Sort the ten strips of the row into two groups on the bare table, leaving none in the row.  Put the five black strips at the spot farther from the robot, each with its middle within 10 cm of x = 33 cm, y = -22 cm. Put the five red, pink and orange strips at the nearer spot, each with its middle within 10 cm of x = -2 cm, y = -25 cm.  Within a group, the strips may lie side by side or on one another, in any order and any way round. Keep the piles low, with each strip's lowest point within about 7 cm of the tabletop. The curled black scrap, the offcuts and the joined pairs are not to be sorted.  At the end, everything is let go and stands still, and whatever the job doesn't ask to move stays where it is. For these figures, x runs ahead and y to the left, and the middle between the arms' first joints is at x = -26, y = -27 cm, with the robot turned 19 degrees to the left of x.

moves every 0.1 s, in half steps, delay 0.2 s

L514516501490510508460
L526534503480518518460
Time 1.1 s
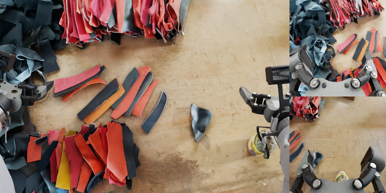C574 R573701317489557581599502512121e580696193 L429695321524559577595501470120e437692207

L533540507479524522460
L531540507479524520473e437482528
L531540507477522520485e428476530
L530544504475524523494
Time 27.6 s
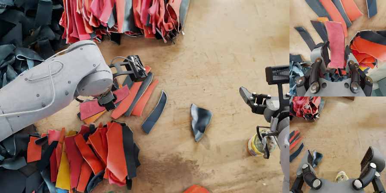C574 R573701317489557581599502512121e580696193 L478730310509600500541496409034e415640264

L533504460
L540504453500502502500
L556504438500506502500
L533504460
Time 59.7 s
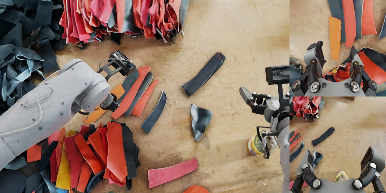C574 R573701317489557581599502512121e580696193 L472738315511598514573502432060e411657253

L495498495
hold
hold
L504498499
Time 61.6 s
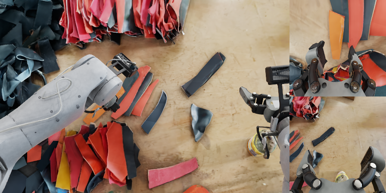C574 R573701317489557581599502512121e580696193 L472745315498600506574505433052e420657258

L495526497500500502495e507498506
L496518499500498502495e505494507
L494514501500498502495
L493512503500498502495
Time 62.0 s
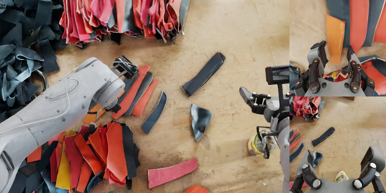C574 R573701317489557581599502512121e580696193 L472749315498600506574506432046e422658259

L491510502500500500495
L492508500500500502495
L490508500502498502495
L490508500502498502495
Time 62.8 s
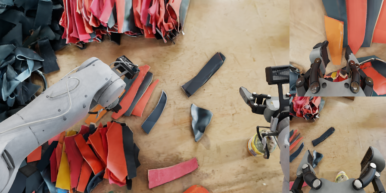C574 R573701317489557581599502512121e580696193 L472749315498600506574505432037e422658259

L488508499500498502495
L488508499500498502495
L488506499500498502495
L490506500500498502495
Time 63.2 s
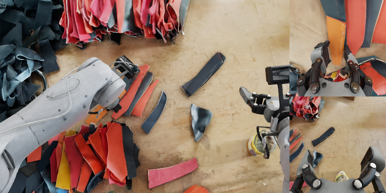C574 R573701317489557581599502512121e580696193 L472750315499600506574505432031e422658259

L494504501500500502495
L494504501500500502495
L496492499500500502508
L496482499
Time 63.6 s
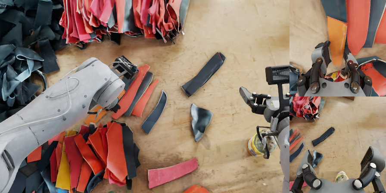C574 R573701317489557581599502512121e580696193 L472750315498600506574506433030e422658259

L500454502
L509426504
L511444506
L511474504
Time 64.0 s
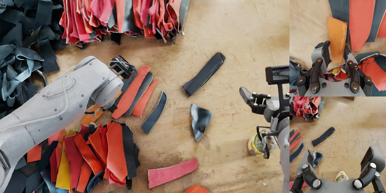C574 R573701317489557581599502512121e580696193 L469744314495600505574506433030e420656259

L508492500
L508494500
L508494500
L508494500
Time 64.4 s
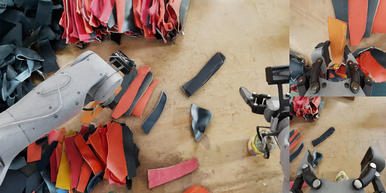C574 R573701317489557581599502512121e580696193 L470741315496600506574507433030e418654259

L506496499
L504498501
L504498501
hold
L528470475500508498500
L553442450499516496500
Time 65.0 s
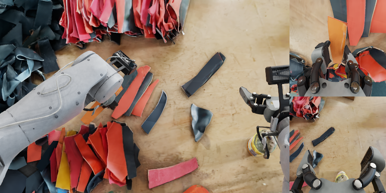C574 R573701317489557581599502512121e580696193 L470740315497600506574506433030e418654259

L563450444499516496500
L553472450501512496500
L551486450500512498500e506482511
L534494466500510500500e505476515
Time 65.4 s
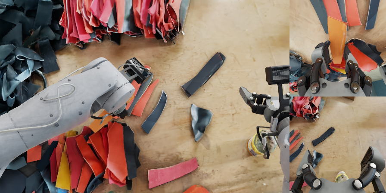C574 R573701317489557581599502512121e580696193 L481731305500600506568504427030e417652260

L533496468500510500500
L542498458500510498500
L555502444498514498500
L534504462498508500500e516488513
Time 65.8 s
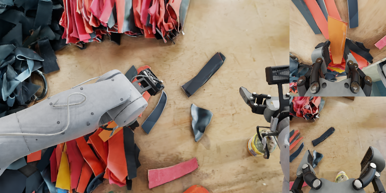C574 R573701317489557581599502512121e580696193 L489730297502600506563503422030e419649262

L534504462498508500500e517484516
L541500460500510500500
L554500446498514498500
L534502464500508498500
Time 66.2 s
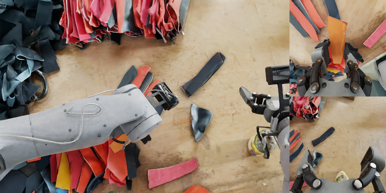C574 R573701317489557581599502512121e580696193 L498730289503600504558502418030e422649264

L534506462500508498500e524490513
L544506454498510498500e533488517
L552504446498514500500
L534504466500508500500
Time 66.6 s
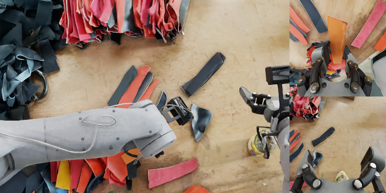C574 R573701317489557581599502512121e580696193 L506731280505600503552500415030e427649266

L531520468500508498500
L536536463500510498500
L539542453498512500500e542514503
L524530472498506500500e532502505
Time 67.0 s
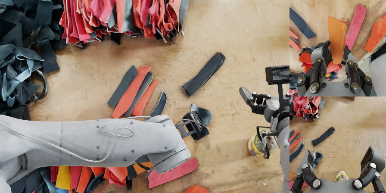C574 R573701317489557581599502512121e580696193 L514733273507600503546500411030e433650267

L508534491
L502538502
L501540496
L501534496
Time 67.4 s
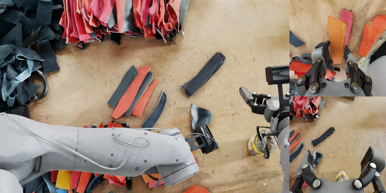C574 R573701317489557581599502512121e580696193 L518740269508600502543499410030e438652267

L500528498
L500524500
L500520500
L500518500
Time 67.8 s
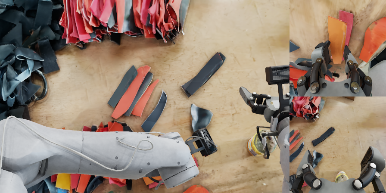C574 R573701317489557581599502512121e580696193 L519745268508600502543498410030e440655266

L500518500
L500520500
L498516502
L498510502502500502514
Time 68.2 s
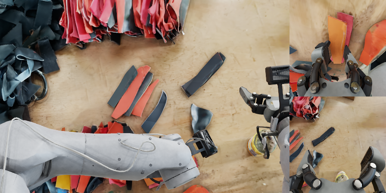C574 R573701317489557581599502512121e580696193 L519747267508600502543498410030e441656266

L497506504502500502514
L497506504500500502510
L495506503
L497504504
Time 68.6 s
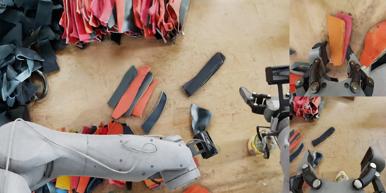C574 R573701317489557581599502512121e580696193 L520748267507600502543499410043e442656265

hold
hold
hold
hold
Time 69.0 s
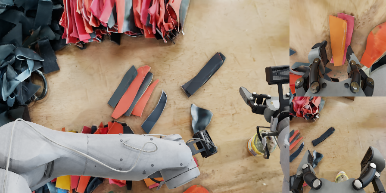C574 R573701317489557581599502512121e580696193 L519748268507600502543499410043e441656266

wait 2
L497456505501484496500
L494410511501470494500
L485402540502466490518
L473422562501466488518
L463458570502470492511
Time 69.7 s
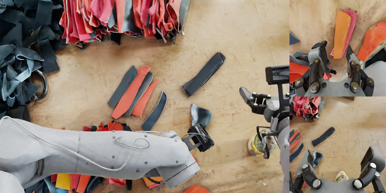C574 R573701317489557581599502512121e580696193 L517736270509600503558498419050e436653266

L466480566501476494500
L466492564501478494500
L473496552501484496500
L474498548500486498500
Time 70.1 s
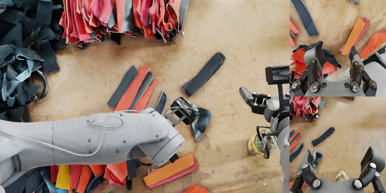C574 R573701317489557581599502512121e580696193 L510731284513599506572495431061e427650265

L470498557501484496500
L461498569501478496500
L472498547501484496500
L474500548501486496500
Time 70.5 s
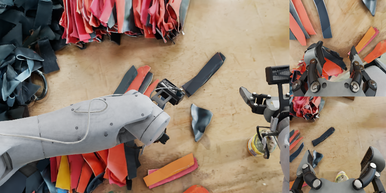C574 R573701317489557581599502512121e580696193 L504731294514599507579493440061e423650264

L470504555499484496500
L461504569501478496500
L474502548500486498500
L474506546500486498500
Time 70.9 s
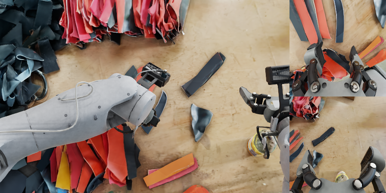C574 R573701317489557581599502512121e580696193 L498732305516598508585491449061e421650263

L470510555501482496500e500514492
L464510564501478494500e502516492
L474508546501484496500
L480508537500486498500
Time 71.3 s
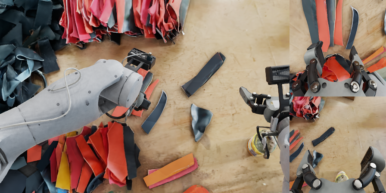C574 R573701317489557581599502512121e580696193 L492734315517598510590489459061e421651262

L485510534501488496500
L483510531501488496500
L486508526500490498500
L492504521500494498500
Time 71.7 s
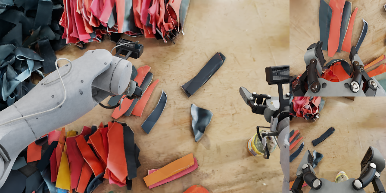C574 R573701317489557581599502512121e580696193 L488736321517598512593487467061e422652262

L494502519500494498500
L492504517
L495502513500496498500
L495502513500494498500
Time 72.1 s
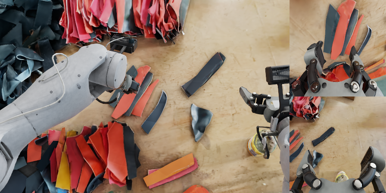C574 R573701317489557581599502512121e580696193 L486737325517598512595487470061e423653262

L495502513
L496502511
L498500508
L501498504
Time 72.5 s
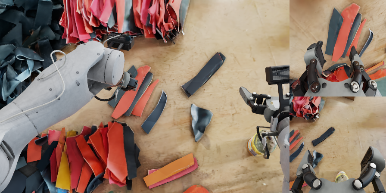C574 R573701317489557581599502512121e580696193 L485738327518598512595486473061e423653262

L504496503
L502496502
L502496502
L504496503
L502498502
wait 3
L499508504495508503495
L499516506490518508495
L496520511489520512495
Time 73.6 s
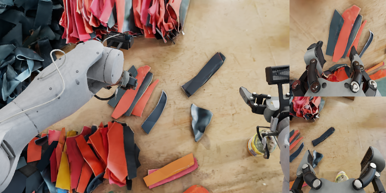C574 R573701317489557581599502512121e580696193 L485738327518598511594486471060e426653263

L493520513491520512495
L492522511492520511495
L492522511490520510495
L492526509494512509495
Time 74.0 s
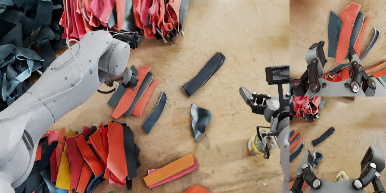C574 R573701317489557581599502512121e580696193 L485743329513599501589489457052e436652266

L494530507499502504495
L494530501500500502495
L493526496500500502495
L496518497500500502495
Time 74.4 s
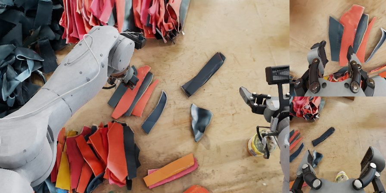C574 R573701317489557581599502512121e580696193 L485747330510599498587490452046e444653268

L494516499500500502495
L496510499500500502495
L494506499500500502495
L494504499500500502495
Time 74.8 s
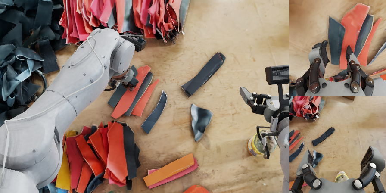C574 R573701317489557581599502512121e580696193 L485750330510599498587490452040e447654267

L492504498500500502495
L492504498500498502495
L492504498500500502495
L494504499500500502495
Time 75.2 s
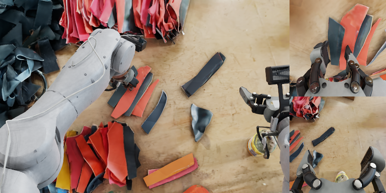C574 R573701317489557581599502512121e580696193 L485750330510599498587490452034e447654267

L494504499500500502495
L494504499500500502495
L496502499500500500495
L496502497500500500495
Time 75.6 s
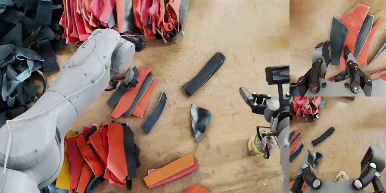C574 R573701317489557581599502512121e580696193 L485750330510600498587491452029e447654267

L496502497500500500495
L500502498500500500495
L502494498500500500508
L503484496
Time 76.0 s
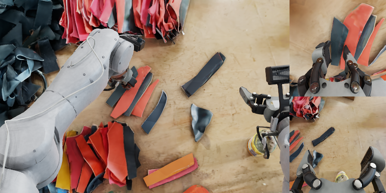C574 R573701317489557581599502512121e580696193 L484750330510600498587491452027e446654267

L504452499
L510424502
L513442507
L513474505
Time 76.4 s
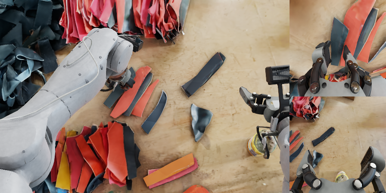C574 R573701317489557581599502512121e580696193 L482743329508600497588492453027e442652268

L510492500
L510494502
L510494502
L510494500
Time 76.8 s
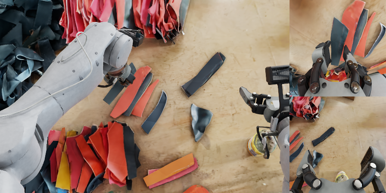C574 R573701317489557581599502512121e580696193 L483741330508600498588492453027e439650268

L506494501
L506496501
L502496502
hold
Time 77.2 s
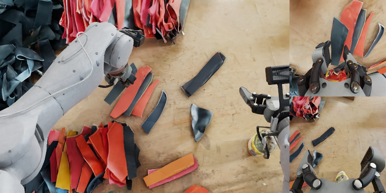C574 R573701317489557581599502512121e580696193 L484741330509600498587491452027e438650268

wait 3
L536478503509504496500
L572456507520506490500
L589462506523508488500
L577480504518508492500
L571492503515506495500
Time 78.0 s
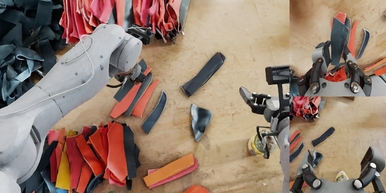C574 R573701317489557581599502512121e580696193 L495734331515599509586492449027e438649268

L575498502515506495500
L575502502516506493500
L572504499514506493500
L572504499513506495500
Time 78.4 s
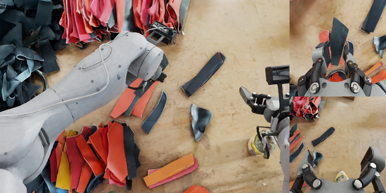C574 R573701317489557581599502512121e580696193 L510732333520596520584494445027e442651268

L573504501513506495500e541524490
L569506502513504495500e541524488
L569514504514502493500
L566518508516504493500
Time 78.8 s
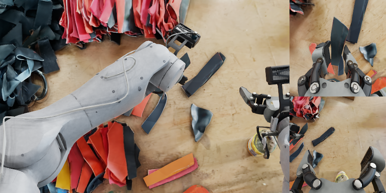C574 R573701317489557581599502512121e580696193 L525732333525592529581496441027e449653267

L558522506513504495500
L534518503509502498500
L522524505
L515532507
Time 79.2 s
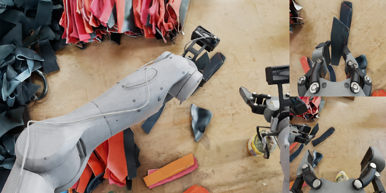C574 R573701317489557581599502512121e580696193 L537734334531588536579498438027e458656265

L513534507502500500500
L509528506
L503524505
L504518503502498500500
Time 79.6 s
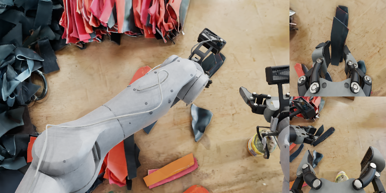C574 R573701317489557581599502512121e580696193 L541739336532587537578498438027e464657264

L502516502
L502518502
L504518503
L504516503
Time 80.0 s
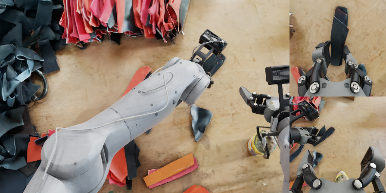C574 R573701317489557581599502512121e580696193 L542741336532587538579498438027e468657262

L498512502502500502514
L494508501502500502514
L494506501502500502510
L496504501
